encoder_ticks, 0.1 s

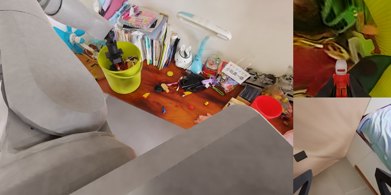R joints -6 -6 3 49 1 -1 -1, 601 -285 -113, 80 -6 -60, 2 -99 13, 89. L joints 38 101 -92 -81 2 -35 37, 205 744 172, -3 -23 -97, -99 12 0, 20. Torso joints -154. Base. Head 63 59. Camera 77 82 857, 23 46 -86, 89 -46 -1
1983,1981,2077,2604,2054,2033,2035,89,2481,3199,998,1129,2073,1651,2471,20,-154,0,0,2048,2760,2719

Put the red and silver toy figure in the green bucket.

1983,1981,2077,2604,2054,2033,2035,89,2480,3193,998,1135,2071,1652,2465,15,-154,0,0,2048,2760,2720
